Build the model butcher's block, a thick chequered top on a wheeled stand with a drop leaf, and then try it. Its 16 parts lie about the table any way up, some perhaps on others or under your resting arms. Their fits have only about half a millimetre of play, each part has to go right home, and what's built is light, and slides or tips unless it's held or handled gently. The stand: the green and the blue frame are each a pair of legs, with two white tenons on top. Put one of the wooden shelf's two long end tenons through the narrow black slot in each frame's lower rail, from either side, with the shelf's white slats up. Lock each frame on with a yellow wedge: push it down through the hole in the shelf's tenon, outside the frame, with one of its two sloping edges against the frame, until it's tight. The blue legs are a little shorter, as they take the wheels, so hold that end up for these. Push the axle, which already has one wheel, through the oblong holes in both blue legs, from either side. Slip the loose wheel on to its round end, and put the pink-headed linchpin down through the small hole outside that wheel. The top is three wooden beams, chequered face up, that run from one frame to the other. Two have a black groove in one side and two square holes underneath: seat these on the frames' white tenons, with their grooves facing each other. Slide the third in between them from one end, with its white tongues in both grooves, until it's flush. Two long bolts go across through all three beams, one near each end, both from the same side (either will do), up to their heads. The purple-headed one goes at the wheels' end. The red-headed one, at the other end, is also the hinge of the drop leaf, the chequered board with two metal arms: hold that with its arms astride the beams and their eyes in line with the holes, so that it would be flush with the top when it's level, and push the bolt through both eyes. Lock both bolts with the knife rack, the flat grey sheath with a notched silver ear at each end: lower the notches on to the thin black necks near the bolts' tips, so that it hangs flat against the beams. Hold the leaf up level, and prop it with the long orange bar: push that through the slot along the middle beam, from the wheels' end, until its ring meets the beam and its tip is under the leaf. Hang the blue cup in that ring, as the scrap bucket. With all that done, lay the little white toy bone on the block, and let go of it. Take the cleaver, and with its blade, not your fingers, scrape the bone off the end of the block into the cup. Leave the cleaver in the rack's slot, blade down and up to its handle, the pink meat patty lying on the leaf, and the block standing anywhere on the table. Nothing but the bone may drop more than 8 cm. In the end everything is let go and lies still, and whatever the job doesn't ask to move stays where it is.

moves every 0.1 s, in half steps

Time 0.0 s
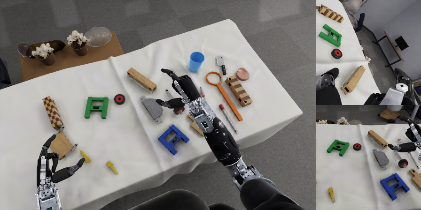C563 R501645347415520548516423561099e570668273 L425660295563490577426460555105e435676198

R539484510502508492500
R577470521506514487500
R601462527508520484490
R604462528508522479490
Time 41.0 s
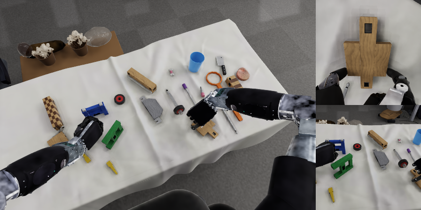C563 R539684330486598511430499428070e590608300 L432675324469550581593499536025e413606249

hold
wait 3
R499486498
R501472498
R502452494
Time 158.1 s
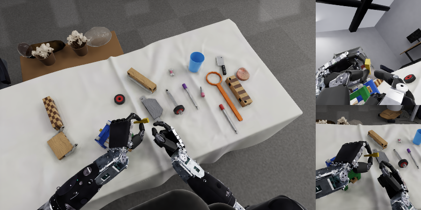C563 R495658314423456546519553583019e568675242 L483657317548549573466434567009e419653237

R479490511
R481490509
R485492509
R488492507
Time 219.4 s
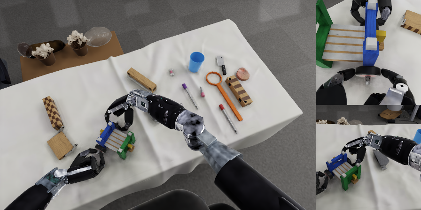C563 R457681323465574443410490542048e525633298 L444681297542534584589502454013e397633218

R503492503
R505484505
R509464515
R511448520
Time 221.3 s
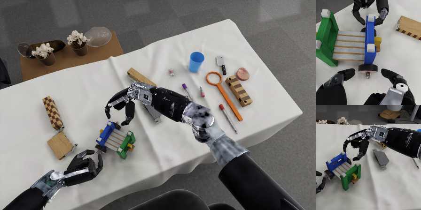C563 R459672326465574443410490543048e530629302 L442677293542534584589502454019e396630215

L489472480
L495492495
hold
hold
R542500515515496498500
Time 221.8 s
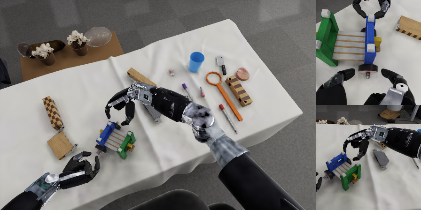C563 R460672326465575444410489541049e532628303 L441675292542534584589503454019e395627212

R584502528531494494500
R613502540542494488496
R618502538549490486500
R618500538556490486500
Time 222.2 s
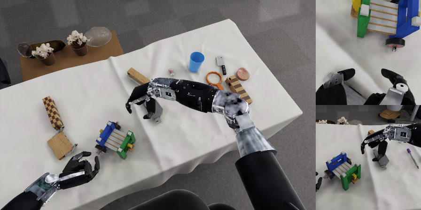C563 R482673333475592470406485531049e554620309 L441675292542534584589503454019e395627212

R616500537559490487500
R616498537562488485494
R617498535562488483494e593462483
R615498535562486483494e589468476
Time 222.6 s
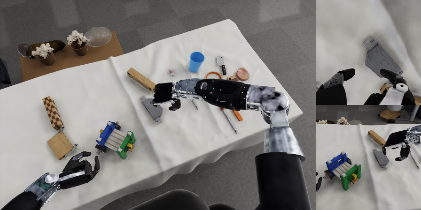C563 R506674341487598515402485514044e573610307 L441675292542534584589502454019e395627212

R614502532562488485500
R615502533560488485495
R615502533557488486500
R614502532553490487500
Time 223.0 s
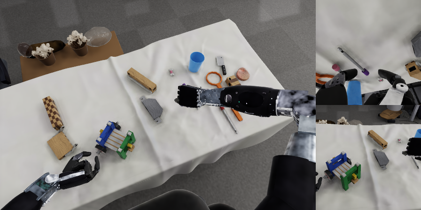C563 R529674349493582557400492499037e588604301 L441675292542534584589502454019e395627212

R613504528547492488500
R590510526538494489495
R569518522529494491495
R534526519516496496500
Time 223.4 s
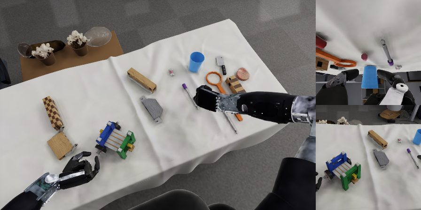C563 R545675354494566575400499493032e594602297 L441675292542534584589502454019e395627212

R512530516e497528505
R498518508e497520503
R500506500
hold
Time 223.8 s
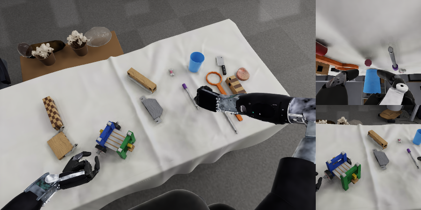C563 R547679356495565576400500493032e594606297 L441675292542534584589502454019e395627212

hold
R498512506
R497520510
R498522508
R498518506
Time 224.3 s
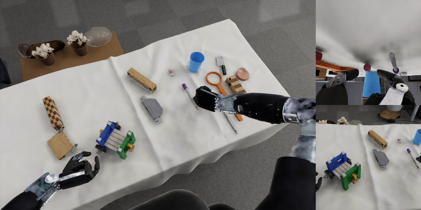C563 R546683358495564576400500493032e592608299 L441675292542534584589502454019e395627212

R499512504
R501510502
R501510504
R501510504
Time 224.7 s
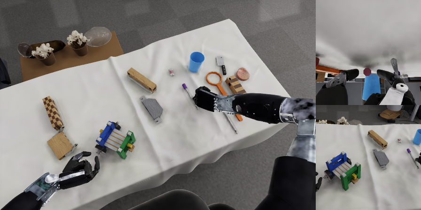C563 R546684359495564576400500493032e591609299 L441675292542534584589502454019e395627212

R499510502
R501508502500500500493
R501504502500500500493
R503504503500500500491
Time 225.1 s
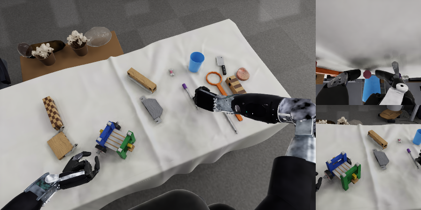C563 R546685360494564577400500493023e590610300 L441675292542534584589502454019e395627212

R501504502500500500493
R500504500500500500483
R500502500500500500485
R501502498500500500492
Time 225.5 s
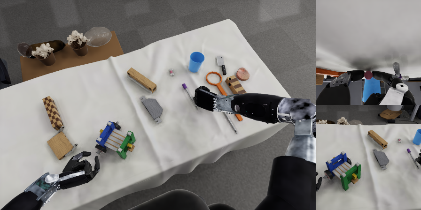C563 R546686360494564577400500493013e590611300 L441675292542534584589502454019e395627212

R501502498500500500492
R501502498500500500492
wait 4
R501486498
R501472496
R503450497
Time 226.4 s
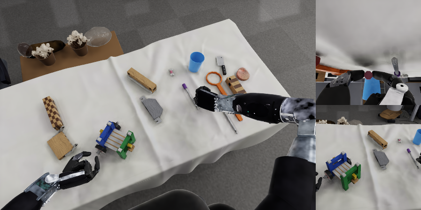C563 R547683358495565576400500493013e591609299 L441675292542534584589502454019e395627212

R504438493
R502456499
R501482504
R499494504
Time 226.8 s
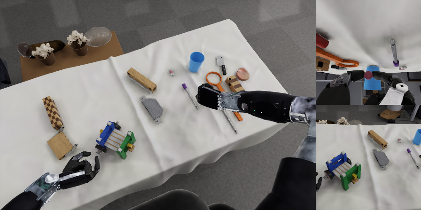C563 R547677357495564576400500493012e594604297 L441675292542534584589502454019e395627212

R499494504
R499494504
R499494504
R499496502
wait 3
R457490484483504502492
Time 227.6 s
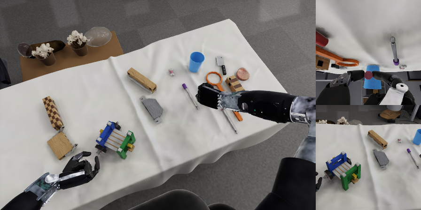C563 R546676357496566575400500494012e593604298 L441675292542534584589502454019e395627212

R413482469467508506492
R384474461460508512492
R385474459454512511492
R380472460447512511492
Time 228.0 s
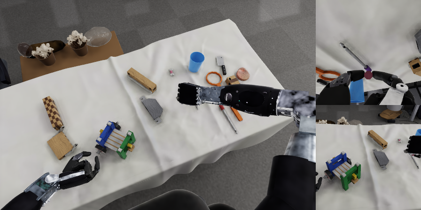C563 R524671349497587549400493505012e585605302 L441675292542534584589502454019e395627212

R382474460443512514492
R382474460440514515492e433536528
R384476461439516513492e425542526
R384480461436518514492
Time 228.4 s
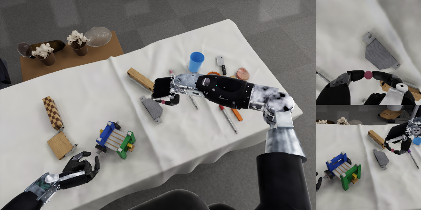C563 R500666340490599504403490523012e571612308 L441675292542534584589502454019e395627212

R382478460438516515492
R383476459441514513492
R383478459443514512492
R385480459447514511492
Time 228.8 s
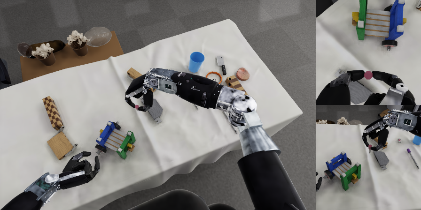C563 R479661333480592467407493536012e553618309 L441675292542534584589502454019e395627212

R387480458452512510492
R410496466463510507492
R431512473474506505492
R466528487487504503492
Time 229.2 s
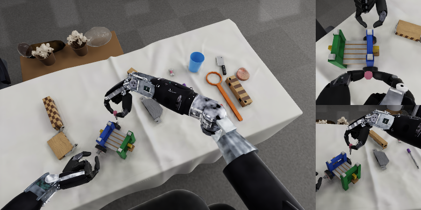C563 R459660325472577443410500544012e535623305 L441675292542534584589502454019e395627212

R489536493
R502526501
R500512500
hold
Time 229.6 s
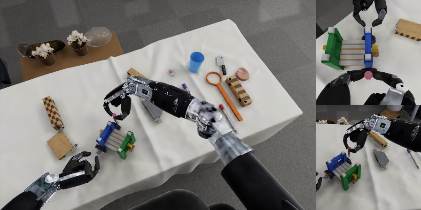C563 R458664325471577443411500545012e533625304 L441675292542534584589502454019e395627212

hold
hold
hold
R500510500509500496492
R498518499518500494492
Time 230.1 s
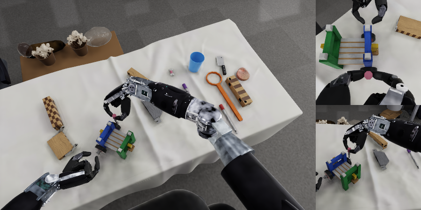C563 R458666325472580447411499545012e533625304 L441675292542534584589502454019e395627212

R498520499520498495492
R498522499520500495492
R498512499511500497492
hold
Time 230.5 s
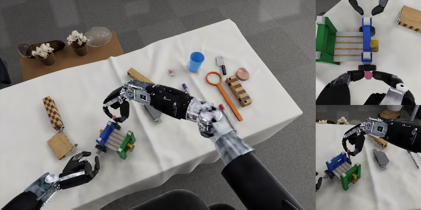C563 R457668325475586455410496544012e533625304 L441675292542534584589502454019e395627212

hold
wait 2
R500506500
R500510500
R500510500
